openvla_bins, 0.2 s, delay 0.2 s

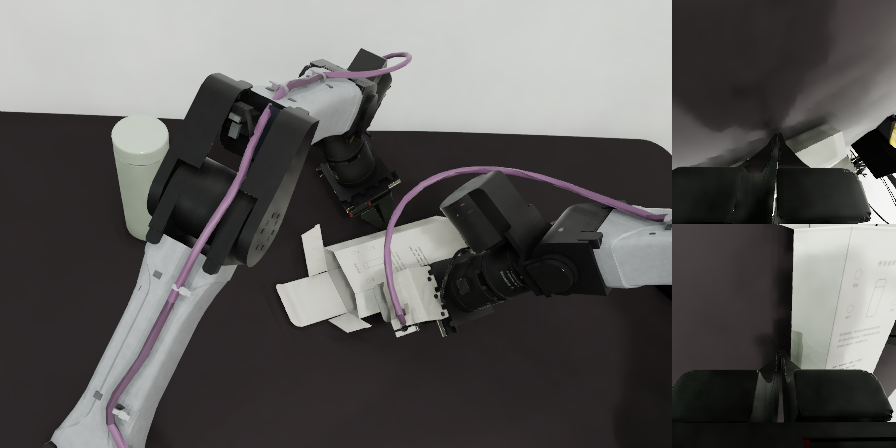R 121 101 793, -56 36 74, -33 -92 20, 0. L 66 2 868, 31 54 79, 87 -50 0, 0. Camera 687, 17 -59 -79

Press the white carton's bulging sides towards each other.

128 128 128 129 128 128 0 128 128 128 128 128 128 0
